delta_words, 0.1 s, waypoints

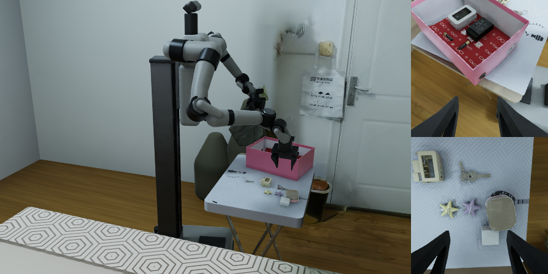R 336 697 1546, 7 98 19, 93 0 -38, 59. L 294 630 2091, 14 62 -77, -98 1 -17, 39. Base. Camera 837, 0 34 94, 100 0 0

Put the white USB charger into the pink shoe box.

R left 1 down 3 near 35 tipnear 1 cw 2 tipleft 1 open 2 L right 0 cw 1 open 1 B500500500
